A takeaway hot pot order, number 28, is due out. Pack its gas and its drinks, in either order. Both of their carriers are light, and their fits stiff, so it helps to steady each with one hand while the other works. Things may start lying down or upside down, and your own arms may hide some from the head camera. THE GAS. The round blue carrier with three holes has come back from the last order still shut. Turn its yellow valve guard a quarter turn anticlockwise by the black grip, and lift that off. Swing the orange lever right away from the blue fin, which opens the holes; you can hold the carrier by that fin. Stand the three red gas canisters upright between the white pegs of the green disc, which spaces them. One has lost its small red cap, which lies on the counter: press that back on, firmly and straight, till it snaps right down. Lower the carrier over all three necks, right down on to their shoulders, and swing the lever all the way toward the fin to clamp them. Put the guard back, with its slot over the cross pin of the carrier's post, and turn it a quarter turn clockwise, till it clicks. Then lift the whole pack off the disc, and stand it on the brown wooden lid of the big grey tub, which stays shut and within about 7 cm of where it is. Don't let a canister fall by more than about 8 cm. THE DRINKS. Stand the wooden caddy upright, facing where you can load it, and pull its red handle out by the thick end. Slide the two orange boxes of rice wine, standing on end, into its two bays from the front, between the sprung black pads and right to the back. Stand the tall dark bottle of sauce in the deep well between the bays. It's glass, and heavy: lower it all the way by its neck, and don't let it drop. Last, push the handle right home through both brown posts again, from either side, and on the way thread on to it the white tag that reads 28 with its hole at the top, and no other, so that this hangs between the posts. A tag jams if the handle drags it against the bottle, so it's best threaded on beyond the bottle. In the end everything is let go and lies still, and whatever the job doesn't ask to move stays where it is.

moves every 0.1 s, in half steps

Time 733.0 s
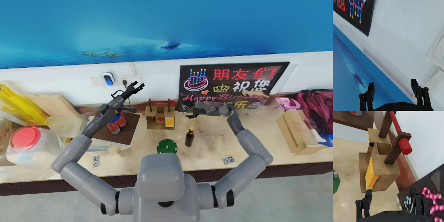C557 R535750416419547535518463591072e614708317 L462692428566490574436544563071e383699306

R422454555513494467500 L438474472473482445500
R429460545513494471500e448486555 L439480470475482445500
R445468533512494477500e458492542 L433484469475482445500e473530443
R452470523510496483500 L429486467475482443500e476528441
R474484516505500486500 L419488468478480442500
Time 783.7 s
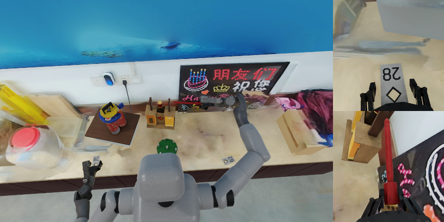C557 R556747426432561541508450587025e612706320 L369810344487547587599500515067e402738221

hold
hold
hold
L500502500500500500460
L500502500500500500460
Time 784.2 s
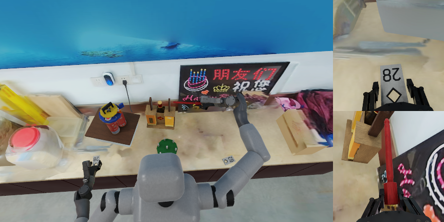C557 R556747426432561541508450587025e612706320 L369810345487547588599500514056e402738221

L500502500498500500460
L500502498498500500460
L500502498500500500460
L500502498500500500460
hold
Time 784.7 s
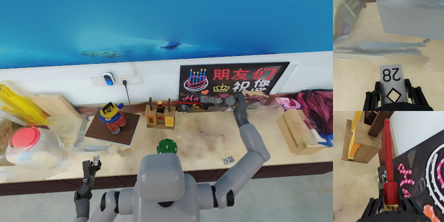C557 R556747426432561541508450587025e612706320 L369810345487547588599500514047e402738221

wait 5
R496500500 L500490498
R492500501 L500476498
R486500501502500504490 L508454503500500498490
R482500500 L514440505500502496490
R486502499 L539430510501508492490
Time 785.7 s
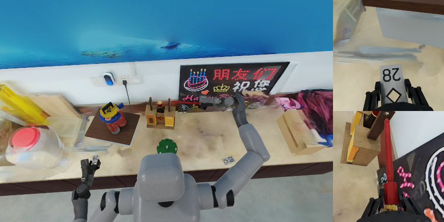C557 R554746426431560542509450586025e612706320 L371802344490548587599497514047e402734218

R490500499500500504490 L561428512499512486490
R492500499 L579416518502514482490
R496502500 L587408518504516480490
L591404519508518479490
L589404519512518481490
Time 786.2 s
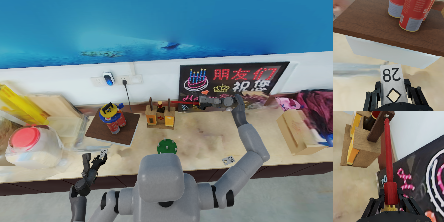C557 R553746426431559542510450586025e612706320 L392782348510546588598479500047e402729215

L588406521514518481490
L590406523516520479490
L590406523518520480490
L590406525520520482490
L592408529522522480490
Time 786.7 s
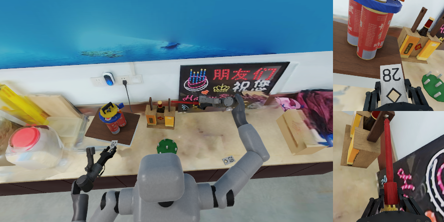C557 R553746426430559542510450586025e612706320 L415759353533529590590462479047e403730215

L593408531524522480490
L595412535524524480490
L597412538524526478490
L596416541522524478490
L596420545520524478490
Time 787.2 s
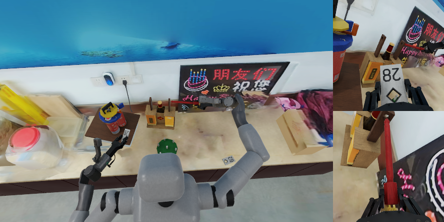C557 R553746426430559542510450586025e612706320 L439738363554503584574452454047e396737228

L595430553516524477490
L593438559512522477490e441510615
L584450562506518476490e450506618
L576464562500516478490
L570474569492512477490
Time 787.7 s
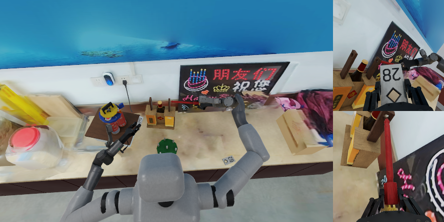C557 R553746426430559542510450586025e612706320 L460727378566487574554439442047e387743255

L567480577488508477490
L568494591477500470490
L567504601465496462490
L559516598459490462490
L547526597455484464490
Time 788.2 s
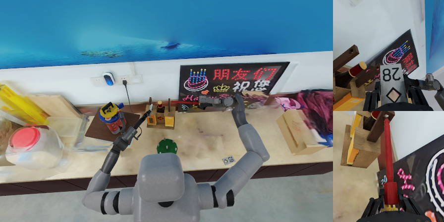C557 R553746426430559542510450586025e612706320 L474730400560490580536415462047e398757278

L538534590451482463490e598548572
L530536583451478465490e600538568
L521538578451476467490
L519540574451476467490
L511530571466482477490
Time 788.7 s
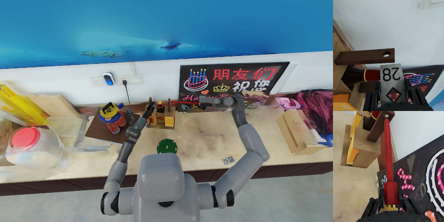C557 R553746426430559542510450586025e612706320 L481743423541516590507401514047e423765296

L510520567481490486490
L498516564490494495490
L497510556
L494502542
L495502528
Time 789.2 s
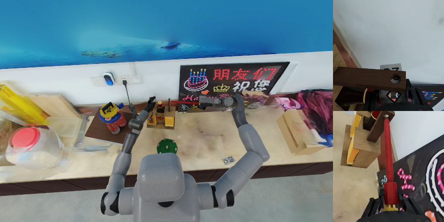C557 R553746426430559542510450586025e612706320 L480746436539520590503402521047e429762306

L499498514
L500498504
L500496500
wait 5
R494500499 L502496500
R488500501 L504494500502498500490
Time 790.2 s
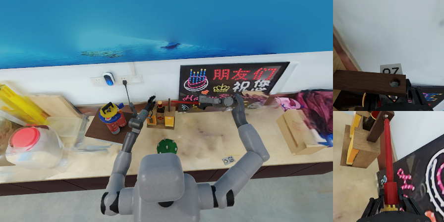C557 R553746427430558542510450586025e612706320 L480746437539520590503402520047e429761307

R482500500 L504494498
R480500500 L506496499502498500490
R482502500
R482502500 L504502498
R470500501
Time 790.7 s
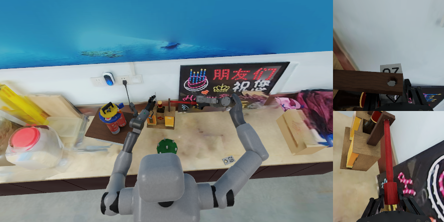C557 R549747427431559542510450586025e611707321 L481745437537519591503402519047e430761307

R460500502
R443498503
R436500502
R432498501
R436498502
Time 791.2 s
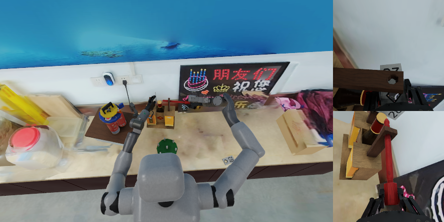C557 R536747429431558542511450586024e607707324 L481745437537519591503402519047e430761307

R450498501
R464498499
R480498498e491510505
R488498497e496510504
R492500495
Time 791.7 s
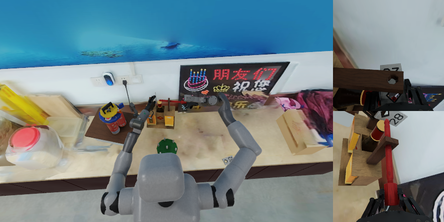C557 R531747429431559542510450586024e605708326 L481745437537519591503402519047e430761307

R492500495
R492500495
R494500495
R494500495
R494500495
R494500495
R494500495
R494500495
R494500495
R496500498
hold
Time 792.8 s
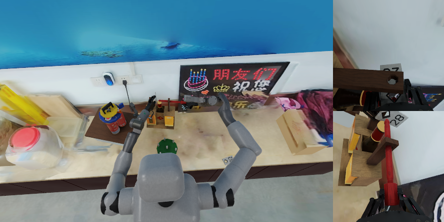C557 R530747429431558542510450586024e605709326 L481745437537519591503402519047e430761307

hold
R494500499
R490500501 L500500502
R486500503500498498490 L502500504
R486500503 L501500506
R486500503 L500500504
R486500503
